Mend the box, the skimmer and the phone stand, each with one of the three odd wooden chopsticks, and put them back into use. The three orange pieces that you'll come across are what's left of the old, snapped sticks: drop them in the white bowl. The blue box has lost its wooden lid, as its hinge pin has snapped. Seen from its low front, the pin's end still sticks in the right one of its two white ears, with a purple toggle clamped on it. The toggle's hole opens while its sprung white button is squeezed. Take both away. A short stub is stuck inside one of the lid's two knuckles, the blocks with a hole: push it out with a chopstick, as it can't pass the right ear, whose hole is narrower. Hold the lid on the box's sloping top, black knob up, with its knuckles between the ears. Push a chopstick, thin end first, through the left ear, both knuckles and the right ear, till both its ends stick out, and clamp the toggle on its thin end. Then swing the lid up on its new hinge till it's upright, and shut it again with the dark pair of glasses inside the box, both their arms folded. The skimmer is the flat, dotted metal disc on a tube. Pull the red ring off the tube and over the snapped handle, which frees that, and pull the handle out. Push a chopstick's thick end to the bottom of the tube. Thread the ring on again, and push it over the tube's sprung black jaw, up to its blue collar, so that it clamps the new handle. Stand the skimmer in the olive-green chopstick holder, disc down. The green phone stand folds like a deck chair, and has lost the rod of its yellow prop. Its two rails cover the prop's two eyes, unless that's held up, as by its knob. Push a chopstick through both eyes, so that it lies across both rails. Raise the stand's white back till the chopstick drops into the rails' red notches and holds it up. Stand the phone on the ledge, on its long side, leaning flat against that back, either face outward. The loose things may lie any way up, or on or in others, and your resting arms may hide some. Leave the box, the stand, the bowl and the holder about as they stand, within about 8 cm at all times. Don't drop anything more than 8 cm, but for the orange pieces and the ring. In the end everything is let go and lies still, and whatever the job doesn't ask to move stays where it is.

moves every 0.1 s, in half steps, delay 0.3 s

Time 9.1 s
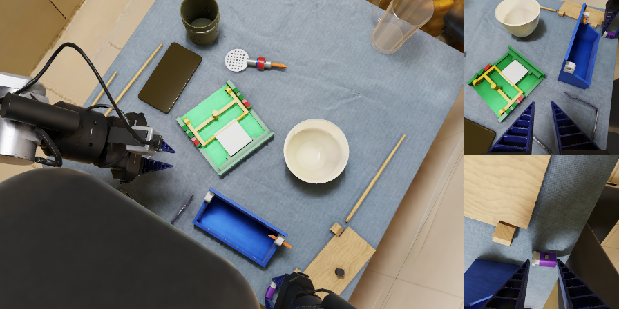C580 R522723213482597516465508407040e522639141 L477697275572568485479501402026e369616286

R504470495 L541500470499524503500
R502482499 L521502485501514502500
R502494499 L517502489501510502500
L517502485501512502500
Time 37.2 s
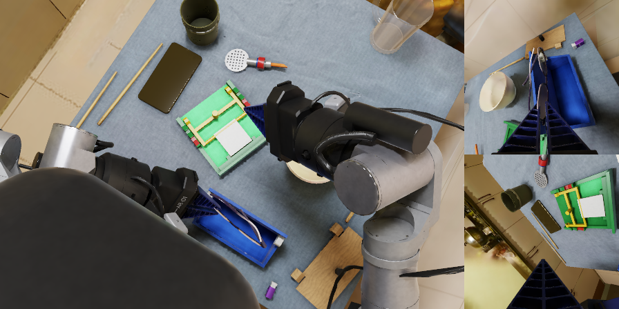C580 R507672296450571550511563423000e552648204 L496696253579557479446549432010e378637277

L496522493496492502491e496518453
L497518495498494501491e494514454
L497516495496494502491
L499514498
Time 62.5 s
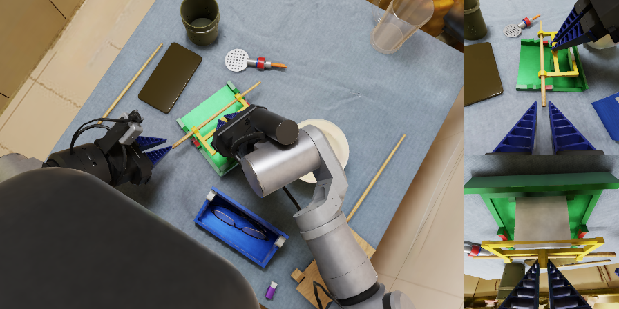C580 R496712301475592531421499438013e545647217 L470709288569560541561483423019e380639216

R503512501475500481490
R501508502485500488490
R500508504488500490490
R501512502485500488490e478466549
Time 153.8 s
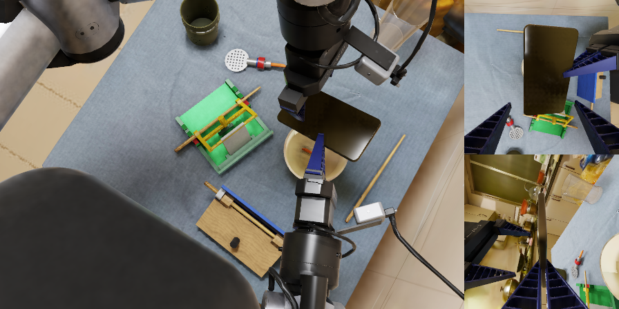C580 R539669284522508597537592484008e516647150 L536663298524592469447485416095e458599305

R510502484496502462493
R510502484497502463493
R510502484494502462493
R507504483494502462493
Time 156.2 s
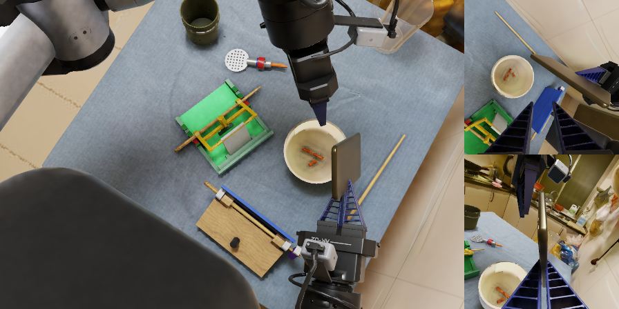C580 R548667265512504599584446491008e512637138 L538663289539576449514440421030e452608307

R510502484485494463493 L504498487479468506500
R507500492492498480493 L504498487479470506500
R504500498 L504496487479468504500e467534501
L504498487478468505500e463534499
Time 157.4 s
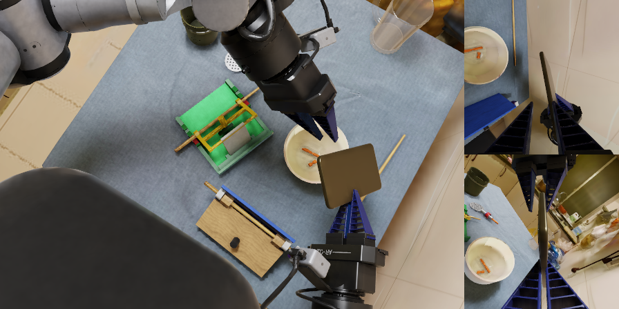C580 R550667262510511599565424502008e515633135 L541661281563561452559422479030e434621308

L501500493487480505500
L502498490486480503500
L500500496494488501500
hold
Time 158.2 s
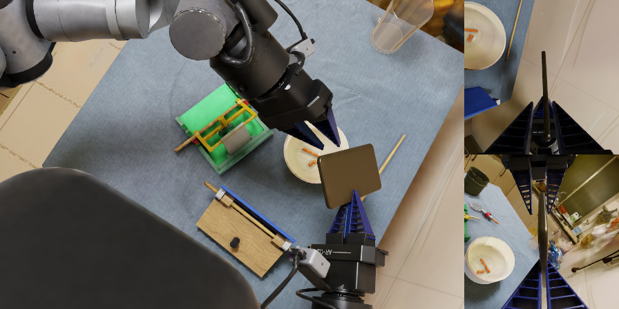C580 R550668261510511599565424502008e515633135 L542662278570557457564423502030e429623308

hold
L517510498
L529518496
L529518494498500501500
L522514495
L519512493
L516510492
L512508494
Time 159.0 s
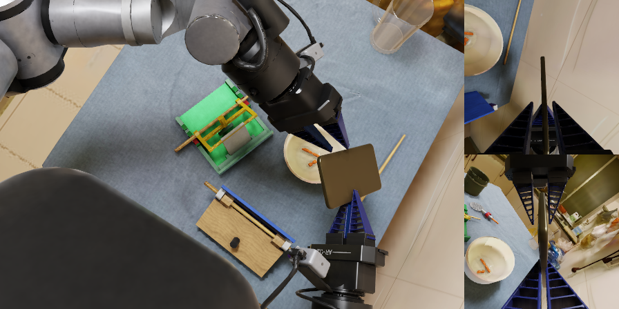C580 R550668261510511599565424502008e515633135 L547665277570557457564424503030e433625307

L509506495
L510506497
L508504498
L505502497
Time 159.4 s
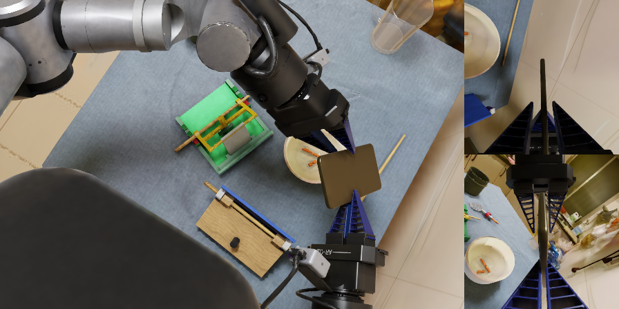C580 R550668262510511599565424502008e515633135 L549667276570557457564424503030e435626306

L507504496
L509504495
L505502497500500500470
L502500499500500500470
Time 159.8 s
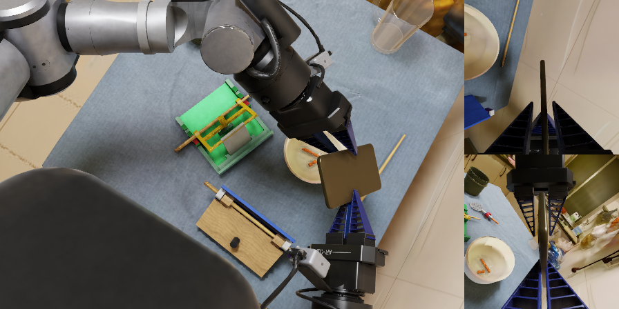C580 R550668262510511599565424502008e515633135 L550668275570557457564424503030e436626305

L500500500500500500483
L500500500500500500493
L502500499500500500493
L500500500500500500493
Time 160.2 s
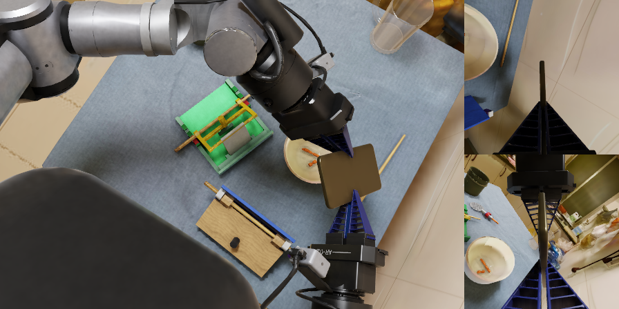C580 R550668262510511599565424502008e515633135 L551668275570557457564424503008e437626305

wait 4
R500500500500500500514
R500500500500500500514
R500500500500500500511
hold
hold
hold
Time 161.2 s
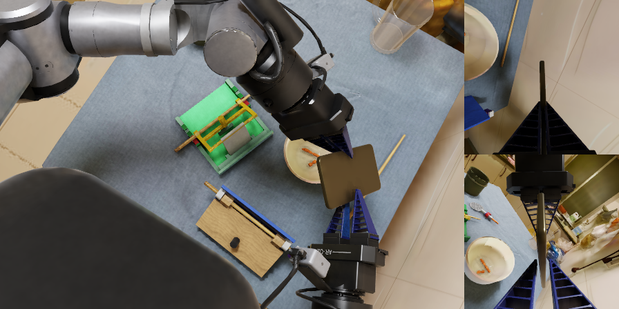C580 R550668262510511599565424502020e515633135 L551668275570557457565424503008e437626305

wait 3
R498498483
R498496470
R500498469
R500500482
R499500485
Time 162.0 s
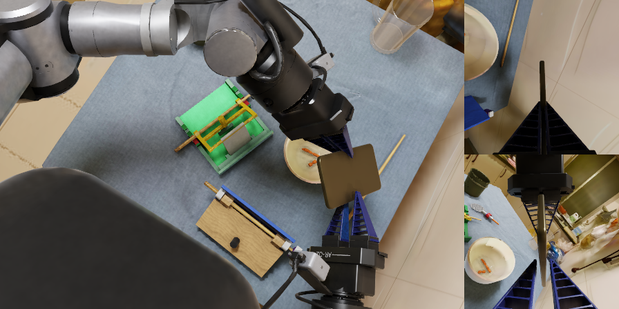C580 R549667258510511599565424502021e513631134 L551668275570557457565424503008e437626305

R501498484
R501500484
R500498487
R500498487
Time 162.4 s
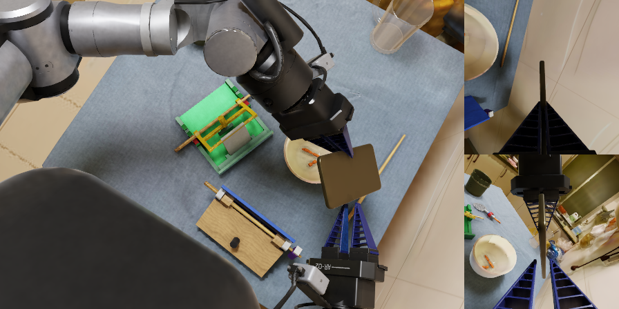C580 R549667255510511599565424502021e510629132 L551668275570557457565424503008e437626305

R500498487
R500500487
R500500491
R502500495
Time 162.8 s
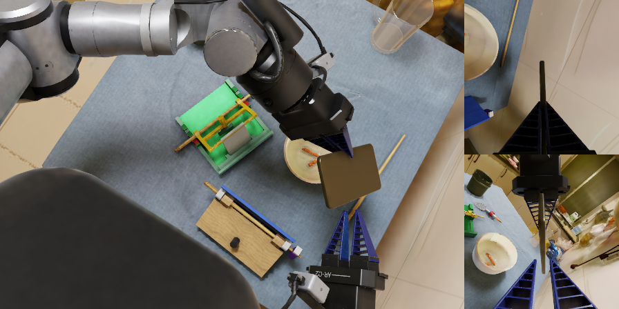C580 R549666252510511599565424502021e508627131 L551668275570557457565424503008e437626305

hold
hold
hold
hold
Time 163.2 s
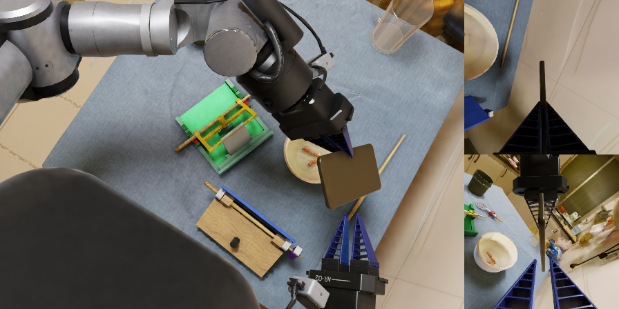C580 R549666252510511599565424502021e507626131 L551668275570557457565424503008e436626305

R493506504501500515521 L479500511517502498493
R486510507503502532521 L455500521533502499493
R481514512504504538511 L446500521539504498493
R481516512503506537500 L447498516539506498493
R482516509503504537500 L446502518539504498493
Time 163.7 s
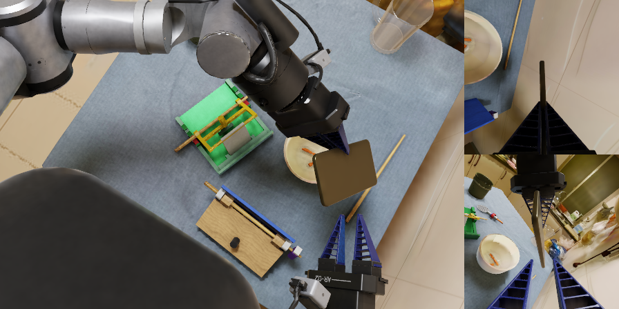C580 R547667253509511599576435500041e508626131 L545668279570563466564424491008e431623308

R482514509504504538500 L444504517541504497493
R483516511504504538500 L443516516539506498493
R481516512504504538500 L443526516538506499493
R482516509503504537500 L445538519538502499493
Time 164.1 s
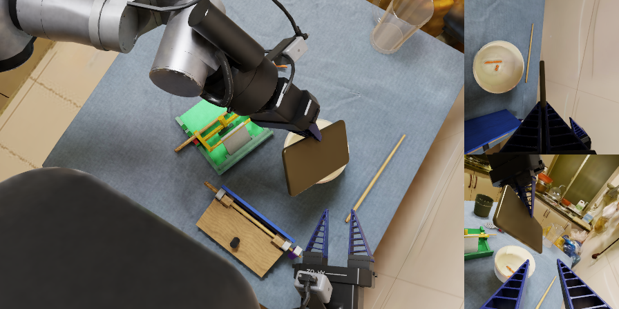C580 R544670255510511599591458495041e510627131 L534669285571569485562429468008e421618311

R482514509505504536500 L446544517536502500493e452530482
R489510505502502521500 L464532505521502501493
R489510505501502520500 L470534507520502499493
R488510508502504526500 L464546518528502497493
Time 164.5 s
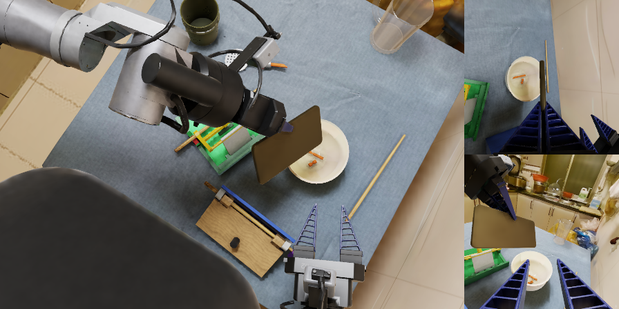C580 R541672256510510599598481492041e512628131 L524675289571570501561439450008e412619310

R488510508503504523500 L458554510523502502493
R488512506503502523500 L462552508523502502493
R488512506503502528500 L462554513527502500493
R488510506502502526500 L458558510523502502493
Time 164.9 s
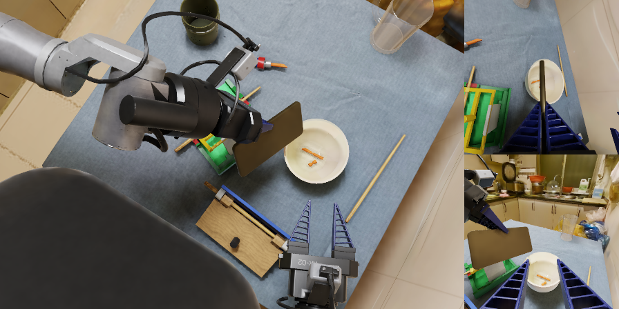C580 R538674258511510599599498489041e513629132 L517684293572568513560448439008e404626305

R488510506501502524500 L463554510522502500493
R488512506501502524500 L464552514522500500493e464536456
R489510505501502520500 L468548507519500502493e469532457
R493510504501502515500 L476536506513500500493
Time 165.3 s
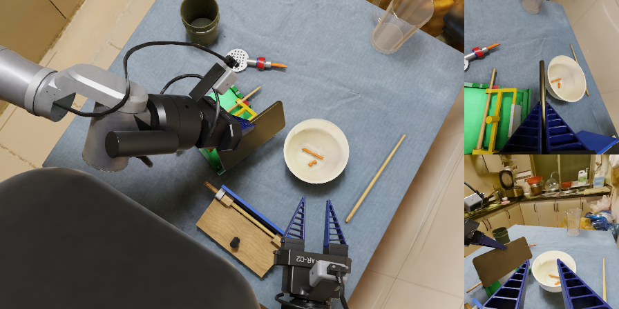C580 R536675259511510599598515488041e513630133 L510693296573564524559459430008e398631299

R490512507503504523500 L488518504509502500493
R485514510504504534500 L496508500
R488508506503502523500
R489508505501502520500
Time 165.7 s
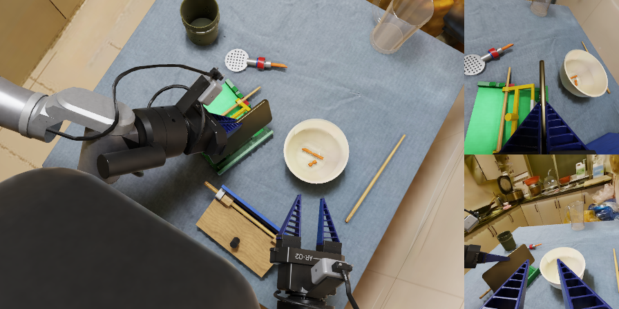C580 R534677260511510599593533486041e514632134 L505700297573562530559467426008e394636293

R488510506501502524500
R488512506503502523500
R493508504502502513500
R493506504501502511500
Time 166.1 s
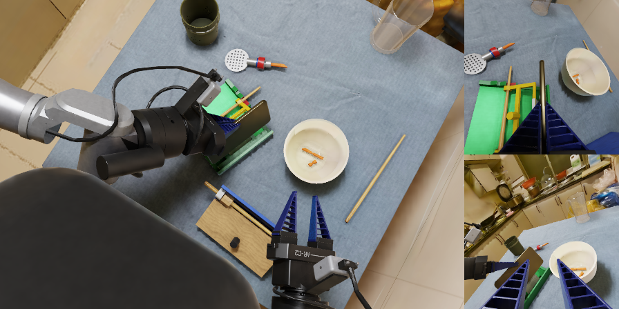C580 R532678261512510599587547485041e514633135 L505700297573562530559467426008e393636293

R491506505501500515500
R491508505500500518500
R491510505501502515500
R493508504500502513500
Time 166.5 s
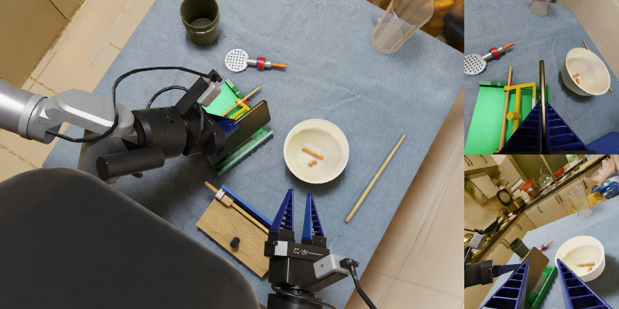C580 R531679262512510599581556485041e514634135 L505700297573562530558467426008e393636293

R495506503500500509500
hold
hold
hold
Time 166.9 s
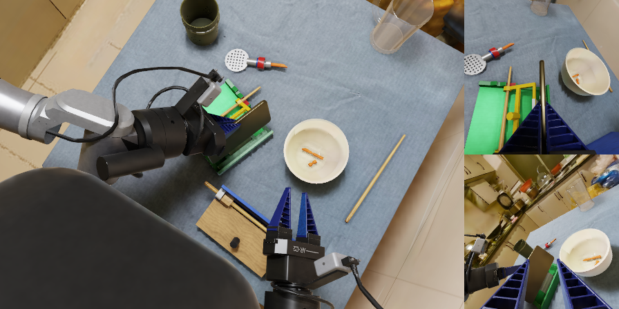C580 R530680262512510599576563484041e514634136 L505700297573561530558467426008e393636293

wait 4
L497508495
L495518489500498500493
L492524488
L495522491
L498518496
